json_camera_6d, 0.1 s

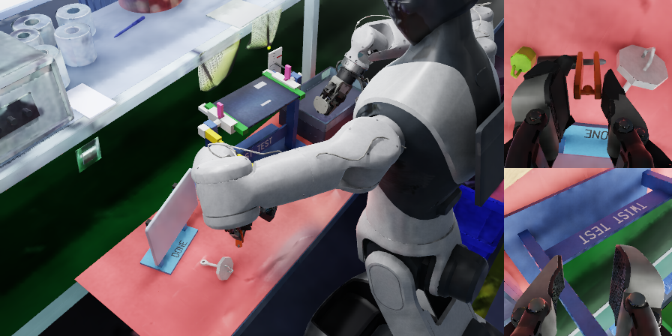R 222 -176 1473, -50 80 33, -64 -9 -76, 36. L -34 177 1289, 20 74 64, -26 67 -69, 21. Camera 1140, 0 -72 -69
{"right": {"position": [0.222, -0.176, 1.473], "rotation": [0.584, 0.593, -0.555, -0.638, -0.088, -0.765], "gripper": 0.036}, "left": {"position": [-0.034, 0.177, 1.289], "rotation": [0.945, 0.023, -0.327, -0.256, 0.675, -0.693], "gripper": 0.021}}

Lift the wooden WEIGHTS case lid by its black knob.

{"right": {"position": [0.218, -0.162, 1.468], "rotation": [0.598, 0.593, -0.539, -0.645, -0.043, -0.763], "gripper": 0.036}, "left": {"position": [-0.035, 0.167, 1.277], "rotation": [0.936, 0.024, -0.351, -0.274, 0.676, -0.685], "gripper": 0.006}}
